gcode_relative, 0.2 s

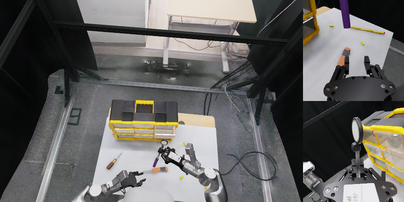R 334 -27 334, 41 91 -1, 83 -38 -40, 6. L 218 59 176, 43 -86 -27, -86 -49 17, 31. Camera 56 15 1346, 48 3 -87, 10 -99 2

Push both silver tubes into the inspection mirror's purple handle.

T1 G91 G1 X-17.4 Y1.9 Z-18.2 A-0.8 B-1.0 C-2.1 S0.0
T2 G91 G1 X-1.4 Y-4.1 Z-1.7 A0.6 B1.1 C0.5 S29.8
